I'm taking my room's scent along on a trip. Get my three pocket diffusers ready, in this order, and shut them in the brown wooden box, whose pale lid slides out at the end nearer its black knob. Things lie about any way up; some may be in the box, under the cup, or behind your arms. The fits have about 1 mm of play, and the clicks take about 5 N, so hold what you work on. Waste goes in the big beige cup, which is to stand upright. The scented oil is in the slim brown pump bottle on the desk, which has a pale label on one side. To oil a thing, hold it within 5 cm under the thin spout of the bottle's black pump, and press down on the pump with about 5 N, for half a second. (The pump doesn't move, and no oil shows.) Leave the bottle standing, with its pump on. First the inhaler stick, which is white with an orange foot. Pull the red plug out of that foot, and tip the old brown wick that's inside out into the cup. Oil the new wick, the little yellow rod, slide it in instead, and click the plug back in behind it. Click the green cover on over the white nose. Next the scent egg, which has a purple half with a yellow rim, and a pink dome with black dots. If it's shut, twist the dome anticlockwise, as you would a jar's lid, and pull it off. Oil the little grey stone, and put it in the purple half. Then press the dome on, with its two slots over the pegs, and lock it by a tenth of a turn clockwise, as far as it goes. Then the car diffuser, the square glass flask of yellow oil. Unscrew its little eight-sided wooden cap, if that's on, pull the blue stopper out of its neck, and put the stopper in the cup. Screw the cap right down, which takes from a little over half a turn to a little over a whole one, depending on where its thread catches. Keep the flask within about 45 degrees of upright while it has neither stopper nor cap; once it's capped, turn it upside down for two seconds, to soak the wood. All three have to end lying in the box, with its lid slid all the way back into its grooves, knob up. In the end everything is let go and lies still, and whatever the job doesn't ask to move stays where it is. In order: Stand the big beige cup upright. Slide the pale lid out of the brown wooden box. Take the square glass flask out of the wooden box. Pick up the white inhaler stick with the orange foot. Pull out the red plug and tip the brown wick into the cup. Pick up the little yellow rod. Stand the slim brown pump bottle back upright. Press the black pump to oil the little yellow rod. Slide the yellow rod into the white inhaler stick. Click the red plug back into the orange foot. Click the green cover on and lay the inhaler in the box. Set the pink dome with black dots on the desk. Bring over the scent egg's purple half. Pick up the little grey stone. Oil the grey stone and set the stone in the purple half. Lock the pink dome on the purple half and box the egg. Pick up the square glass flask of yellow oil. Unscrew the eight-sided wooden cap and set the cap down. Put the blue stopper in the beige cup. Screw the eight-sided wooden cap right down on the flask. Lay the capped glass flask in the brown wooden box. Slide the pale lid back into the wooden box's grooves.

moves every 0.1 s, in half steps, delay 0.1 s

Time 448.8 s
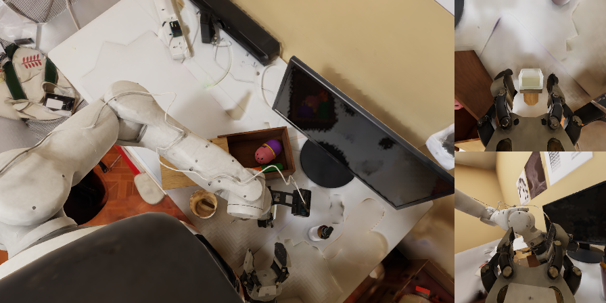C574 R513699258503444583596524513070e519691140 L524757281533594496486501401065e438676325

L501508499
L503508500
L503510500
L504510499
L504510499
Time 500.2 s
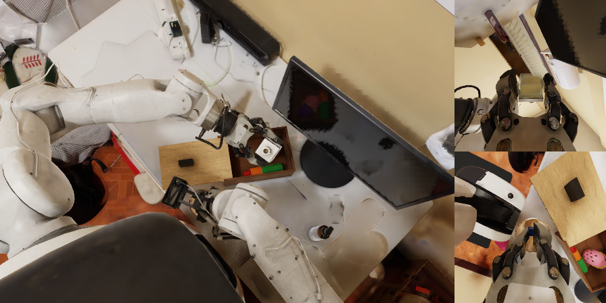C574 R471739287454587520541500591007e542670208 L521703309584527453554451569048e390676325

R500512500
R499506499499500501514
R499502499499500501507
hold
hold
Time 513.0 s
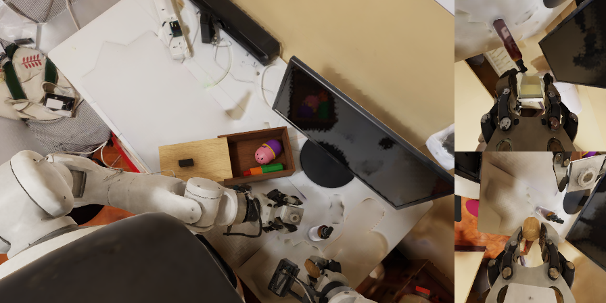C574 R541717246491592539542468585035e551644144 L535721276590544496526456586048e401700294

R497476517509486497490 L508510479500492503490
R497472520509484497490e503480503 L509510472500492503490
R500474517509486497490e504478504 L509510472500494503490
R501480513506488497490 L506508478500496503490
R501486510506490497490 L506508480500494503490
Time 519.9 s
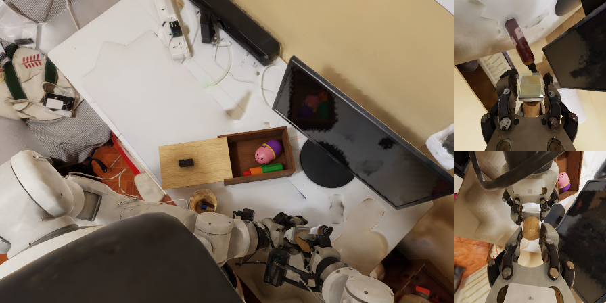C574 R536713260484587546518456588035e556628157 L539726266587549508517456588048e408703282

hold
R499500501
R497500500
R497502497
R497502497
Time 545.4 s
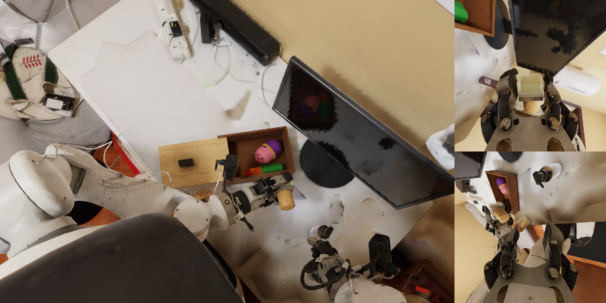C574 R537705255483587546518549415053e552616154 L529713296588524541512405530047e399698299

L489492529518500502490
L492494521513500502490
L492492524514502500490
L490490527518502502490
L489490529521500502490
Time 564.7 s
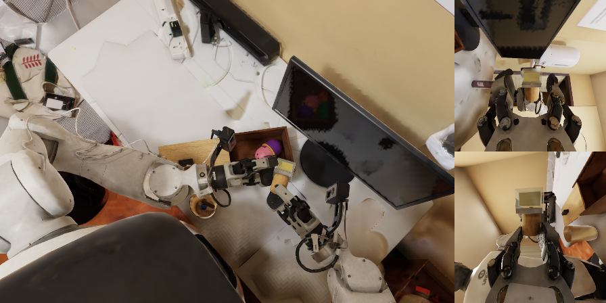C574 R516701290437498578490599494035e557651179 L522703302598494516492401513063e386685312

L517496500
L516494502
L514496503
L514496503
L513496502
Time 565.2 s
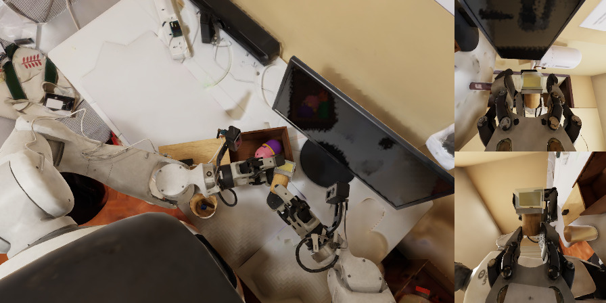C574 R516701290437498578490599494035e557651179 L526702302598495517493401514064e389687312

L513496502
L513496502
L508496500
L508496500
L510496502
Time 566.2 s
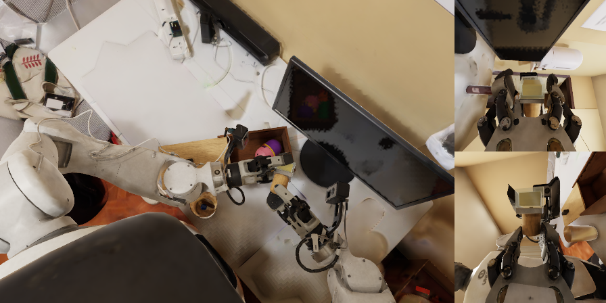C574 R516701290437498578490599494035e557651179 L530702303598495517493401514064e392689312

L508496500501500499460
L504496499501500499460
L503498500500500500460
L501498499500500500460
L501498499500502500460
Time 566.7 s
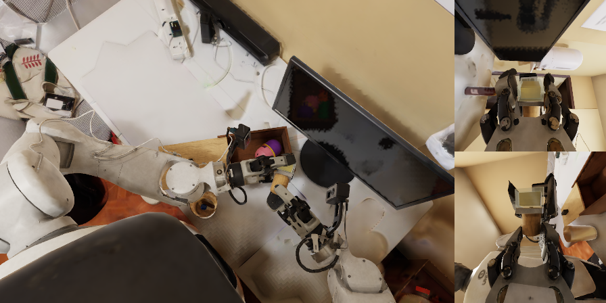C574 R517701290437499578490599494035e557651179 L532702303598495517492401513051e393689311

L501498499500502500460
Le499504493
Le499504493
hold
hold
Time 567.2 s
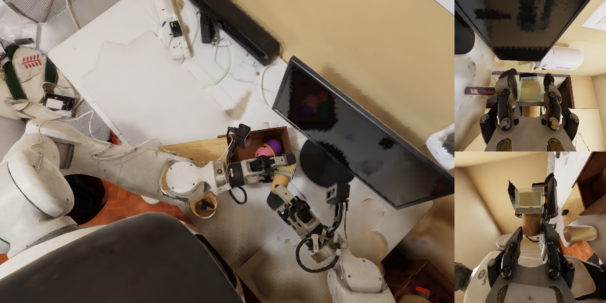C574 R517701290437498578490599494035e557651179 L532702303599495516493401513051e393690311

hold
L500500500500500500518
L500500500500500500518
L500500500500500500516
hold
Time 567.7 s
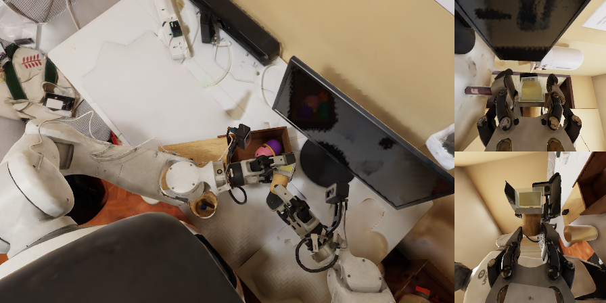C574 R516701290437498578490599494035e557651179 L532702303599495516493401514065e393690311

hold
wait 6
L490500498
L477500497
L469502496
R500502500 L468504498
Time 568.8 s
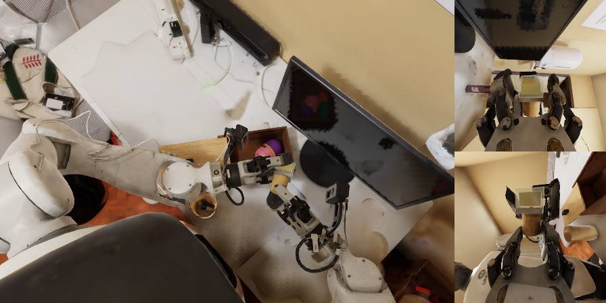C574 R516701290437498578490599494035e557651179 L530702303599495516492401514067e392689311

R500502500 L469504496
R501502499499500499490 L469504496
L480502500
R501502499497500497490 L480504502
R500504500496500496490 L474502505
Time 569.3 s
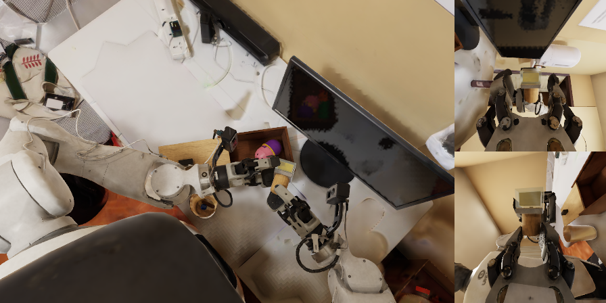C574 R517701290437499578491599493035e557651179 L523702302599495516493401514067e386686311

R501504499496500496490 L469504505
R501504499496500496490 L469504505500498500500e473488495
R501506499494500497490 L469504505e475488494
R501504499494498497490 L467506504
R501504499496498496490 L473504504
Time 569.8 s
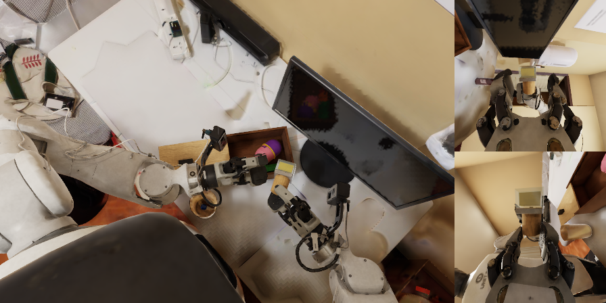C574 R517702290437505578494599489035e558649179 L516703303598494517492401514067e380683311

R503504497494500494490 L473504506
R503506497492500494490 L472504508500498500500
R503506497492500494490 L470506509
R501506499493500493490 L470506509
R502508496493500493490 L470504512500498500500
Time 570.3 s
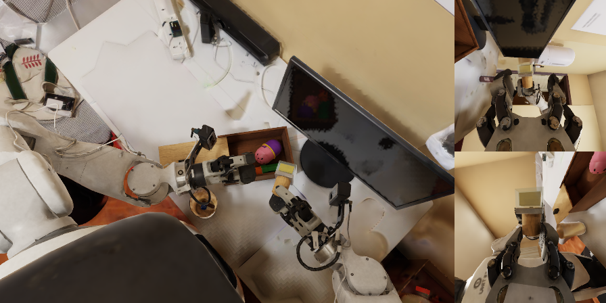C574 R518704289438513577498598483035e558646178 L509704304598494517492401514067e376678313

R503506497492500494490 L470504512
R503506497492500494490 L470506509
R501504499494500494490 L477506508499498499500
R501506499494498494490 L477506508
R503506497494498494490 L473506509
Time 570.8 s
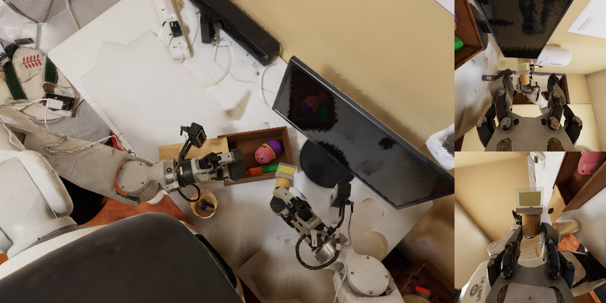C574 R518706289439521576503597476035e558643178 L503704306598493518490402514067e372673314

R503506497493500493490 L470508512
R503508497492500494490 L470506512
R502506496492500494490 L470504512
R503508497492500494490 L470506509500498500500e483482497
R501506499493498493490 L470506509e483486494
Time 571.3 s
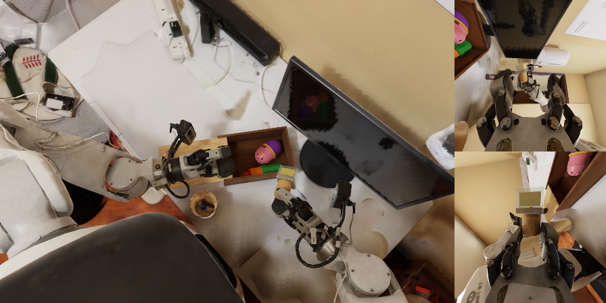C574 R519708288440529575508595469035e559641178 L496705309598492519490402514067e369668316

R501506499494500494490 L476506507
R499504499494500494490 L476506509499498501500
R500508497492498494490 L473506509
R503506497492498494490 L470508512
R501506499492500494490 L470506512
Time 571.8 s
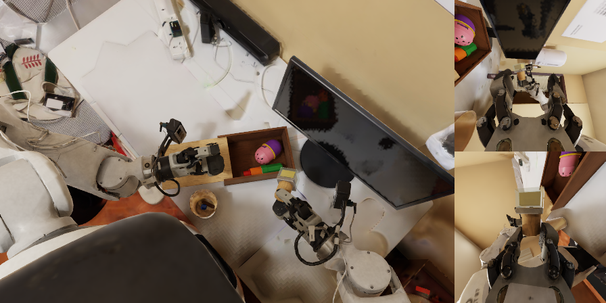C574 R520710287442536573512592464035e559638178 L490705310598492520489402515067e366665316

R501506499493500493490 L470508512500498500500e486484494
R501506499493498493490 L469508511e483488488
R501508499490500493490 L469508511
R500506500493500496490 L476508509
R496512504486498488490 L489506505
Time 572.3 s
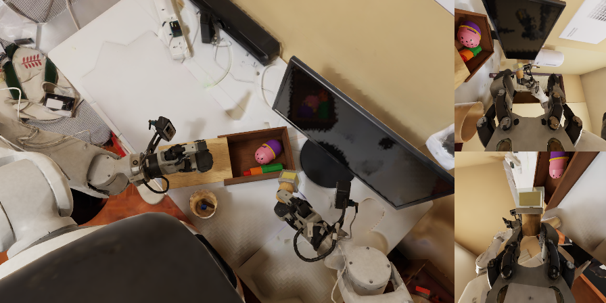C574 R521712287445545570518588457035e558635180 L482706313597491521488402515067e363660315

R496524510475500480490 L496504504
R494512511483498485490 Le492504486
R490506513489498491490 Le489506483
R490512515485500490490 L497504503
R487512524485500487490
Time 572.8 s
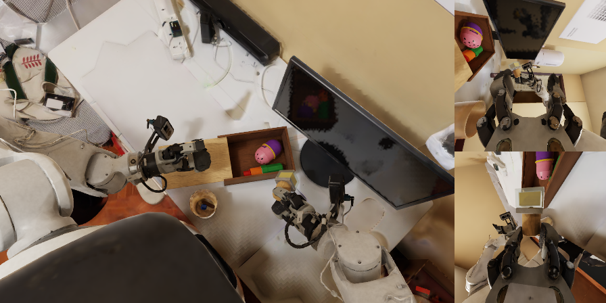C574 R520717288450562561527578443035e557630186 L481706313597491520488402515067e362660314

R488510525489500488490
R487508524490500490490
R487508524489500491490 Le492506483
R485506528490498493490 Le489508480
R487506527492498491490
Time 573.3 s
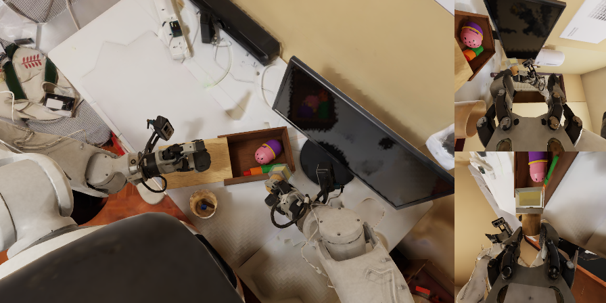C574 R516720294456572553533568435035e555628196 L481707313598491520488402515067e361661312

R487508527490500490490
R487508524490500493490
R487506527493500493490
R487508527492500491490 Le492508483
R482508525490500493490 Le491508479
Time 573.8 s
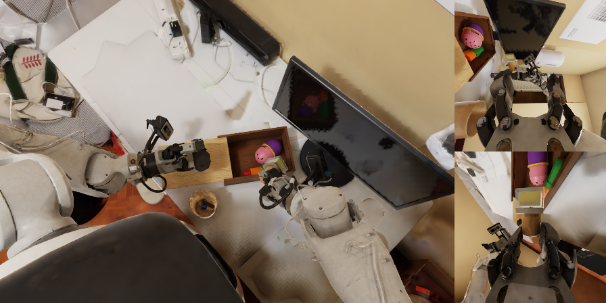C574 R513722299462580547538560429035e551627205 L481707313598492520488402515067e360661311

R484508527490500493490
R484508527490500493490
R484508527492500494490
R488506520494500494490 Le493506484
R488506520494500494490 Le492508480
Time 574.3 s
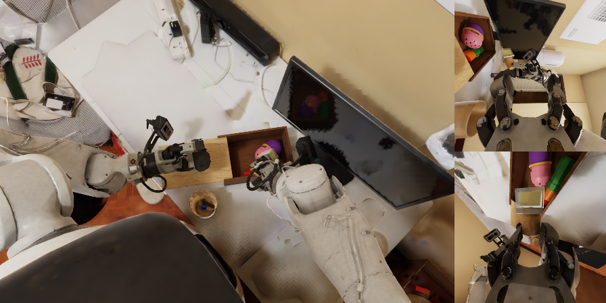C574 R509724305467585540541551425035e546627215 L481707313598492520488402515067e359662308

R485508522492500494490
R484508527490500493490
R484508527490500493490
R484506527492500494490
R485508522492500494490 Le493508479
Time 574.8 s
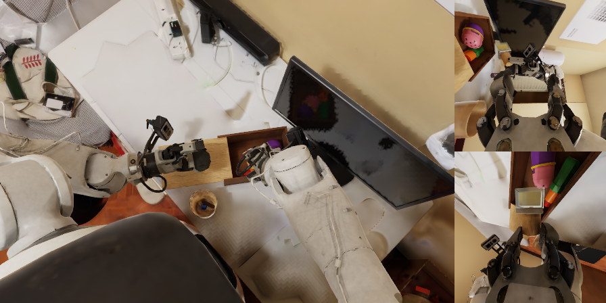C574 R506726310472590533544542421035e540627223 L481707313597492521488402515067e358663305

R487508521494500494490 Le491510476
R491504511
R493504510497500497490
R494504511494500497490
R490506515494500497490
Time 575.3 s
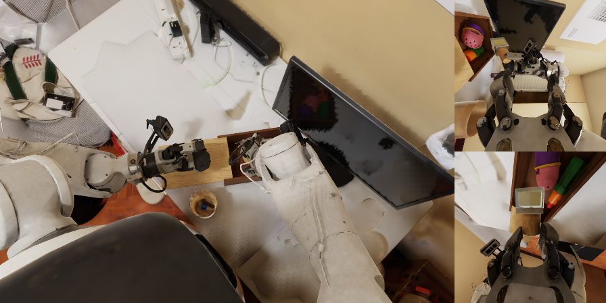C574 R503727313476593529545537419035e535629228 L481707313597492521488402515067e357664302

R493506513496500496490 Le495508480
R493506513496500496490 Le493508476
R493504510494500497490
R496504510
R496504510497500497490
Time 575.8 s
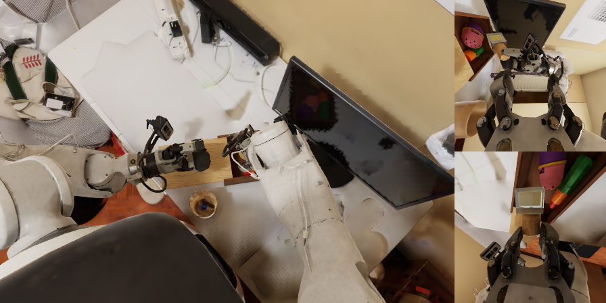C574 R501728316478594525546532418035e530630233 L481707313597492521488402515067e356665299

R497506508496500496490
R494504508 Le496506482
R497504508497500497490 Le495508480
R497504508496500496490
R494504508
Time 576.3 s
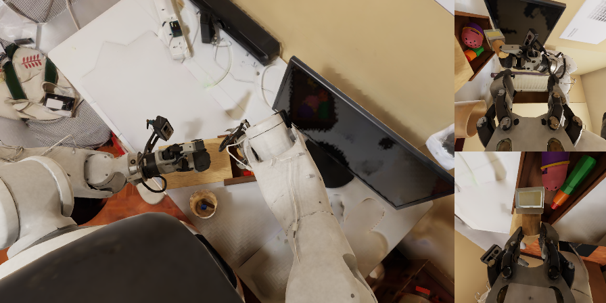C574 R500729318480596522547529417035e526631235 L481707313597492521488402515067e355666297

R494504508497500497490
R498504507
R497504508497500497490 Le498506483
R497504506 Le496506482
R497502503
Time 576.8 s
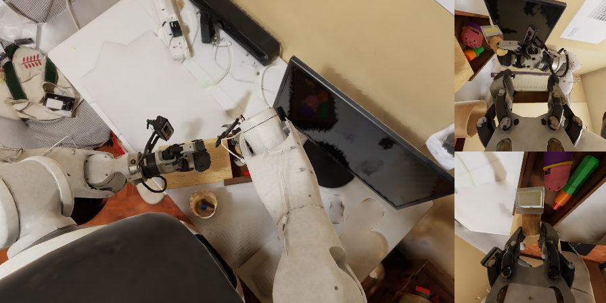C574 R499730320482596520548526416035e523633238 L481707313598492520488402515067e355666296

hold
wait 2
R510498490500492497490
R516494482503484497490
R530486468506474494490
R538482456509466492490
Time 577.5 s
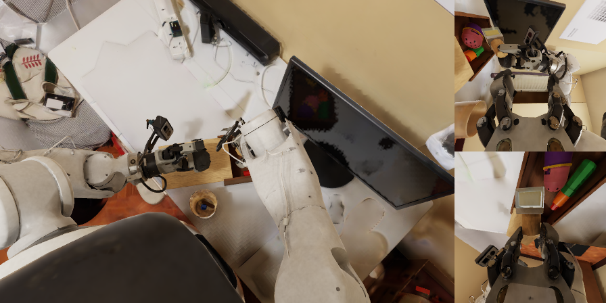C574 R500729317482596520555526421035e524630236 L481707313597492521488402515067e355667295

R542480451509464492490
R541480450507462493490
R542480451509462492490e538464458
R542482451509464492490e536466457
R529484461509464495490
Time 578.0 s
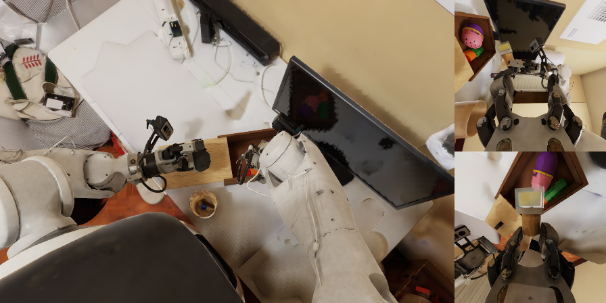C574 R510725306482596522580527446035e532620228 L481707313597492521488402515067e355667295

R525488468509462492490
R515496483509462492490
R507504493509462492490
R493512510509462492490
R484518521509464492490
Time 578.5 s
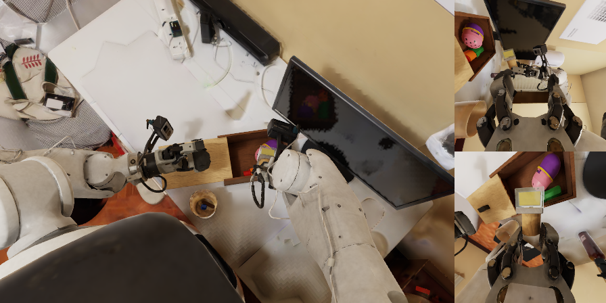C574 R514724301480595523595525480035e535616225 L481707313597492521488402515067e355667295

R478522532507464493490
R478526535507462493490
R478524535510466493490e487538524
R480520528509472495490e493536515
R480516522506478497490
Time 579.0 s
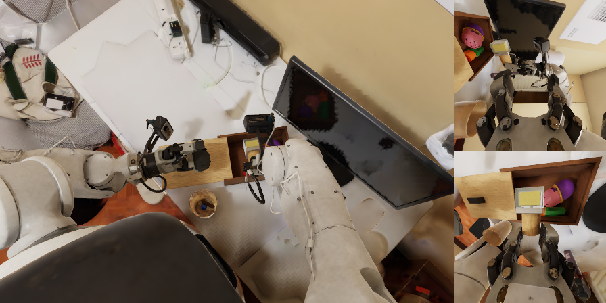C574 R509729309479595524597518513035e530621231 L481707313597492521488402515067e355667295

R488508514501488499490
R493506513501490499490
R494508514503488497490
R491510514503488497490e504526502
R491508511504488499490e508528500
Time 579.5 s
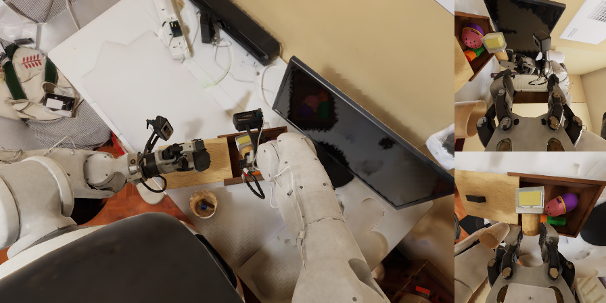C574 R507731312478595523595515526035e528625233 L481707313597492521488402515067e355667295

R490506513504490502490
R491506511503490500490
R493504510501492499490
R497504506
Re507512496
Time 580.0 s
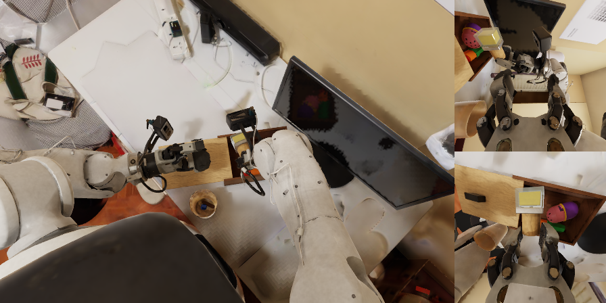C574 R505733315477594524593514534035e528630234 L481707313597492521488402515067e355667295

Re509510495
hold
hold
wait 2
R498510504
R497522506501498499490
